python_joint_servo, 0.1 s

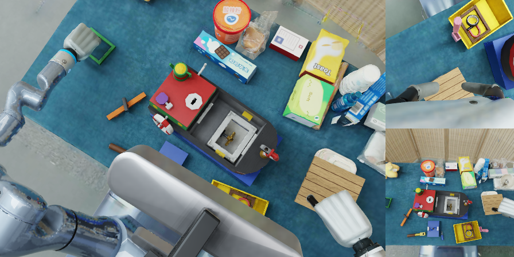R joints 56 -38 -21 -85 -122 73 22, 343 -277 240, -16 6 -99, 36 93 0, 35, tips -15 100 119, -28 131 136, -31 81 85, -49 78 81, -63 79 64. L joints 1 -97 -78 -70 136 -5 22, 371 555 25, -10 8 -99, 99 -6 -11, 37, tips 18 96 122, 36 128 136, 29 80 71, 47 78 67, 63 84 55. Camera 216 14 1083, 14 10 -99, 58 -82 0
right.servo_j([0.973, -0.670, -0.367, -1.491, -2.126, 1.281, 0.386])
right.gripper.move(0.035)
right.move_thumb(-0.015, 0.100, 0.119)
right.move_index(-0.028, 0.131, 0.136)
right.move_middle(-0.031, 0.081, 0.085)
right.move_ring(-0.049, 0.078, 0.081)
right.move_little(-0.063, 0.079, 0.064)
left.servo_j([0.013, -1.694, -1.357, -1.222, 2.368, -0.080, 0.387])
left.gripper.move(0.037)
left.move_thumb(0.018, 0.096, 0.122)
left.move_index(0.036, 0.128, 0.136)
left.move_middle(0.029, 0.080, 0.071)
left.move_ring(0.047, 0.078, 0.067)
left.move_little(0.063, 0.084, 0.055)

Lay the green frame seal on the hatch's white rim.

right.gripper.move(0.042)
right.move_thumb(-0.015, 0.100, 0.118)
left.servo_j([-0.007, -1.682, -1.306, -1.177, 2.342, -0.028, 0.373])
left.gripper.move(0.028)
left.move_index(0.036, 0.127, 0.135)
